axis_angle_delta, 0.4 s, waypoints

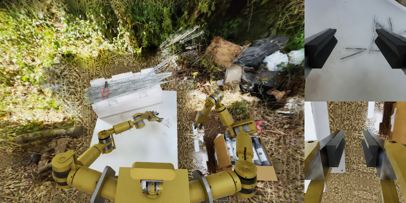R 447 -341 199, 0 0 -100, 1 -100 0, 25. L 608 -43 61, 41 -49 -77, -77 -64 -1, 56. Camera -131 -9 1462, 54 3 -84, 3 -100 -1

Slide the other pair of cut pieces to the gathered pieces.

right position: 0.0 0.0 0.0; rotation: -0.11 -0.17 -0.98 0.1; gripper: 2.6
left position: 0.3 -0.4 -0.4; rotation: -0.99 -0.11 -0.01 0.2; gripper: 5.8
